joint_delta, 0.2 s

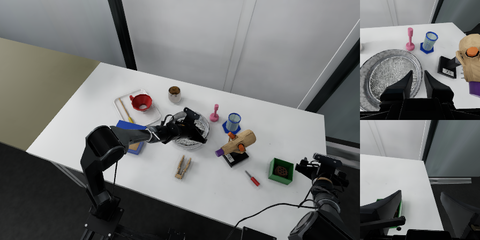R joints -28 90 -37 -43 -22 23, 379 -448 154, 84 -22 -50, -15 -97 16, 91. L joints -31 103 -59 -72 1 61, 402 42 119, 63 -38 -68, -40 -90 14, 27. Camera -109 -50 928, 55 19 -82, 33 -95 -1

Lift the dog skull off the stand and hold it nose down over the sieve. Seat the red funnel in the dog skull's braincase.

R522493463542574526501 L565516463508573550499
